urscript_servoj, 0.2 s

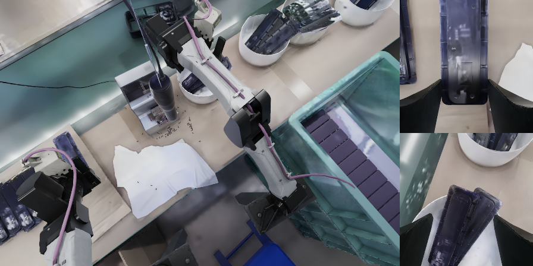R joints 12 145 149 -84 60 73, 514 -245 162, 26 -83 -50, -93 -35 9, 77. L joints 12 85 49 -9 5 5, 373 285 96, 71 6 -70, 8 -100 0, 56. Camera 153 0 759, 23 -13 -96, -50 -87 0
servoj([0.2041, 2.5341, 2.6001, -1.4697, 1.0408, 1.2681]) # right
rq_move(30) # right
servoj([0.2049, 1.4791, 0.8591, -0.1569, 0.0886, 0.0844]) # left
rq_move(92) # left

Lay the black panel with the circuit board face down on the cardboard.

servoj([0.2037, 2.5453, 2.6111, -1.4786, 1.0389, 1.2722]) # right
rq_move(31) # right
servoj([0.2695, 1.5869, 0.8487, -0.0484, 0.0690, 0.0657]) # left
rq_move(125) # left
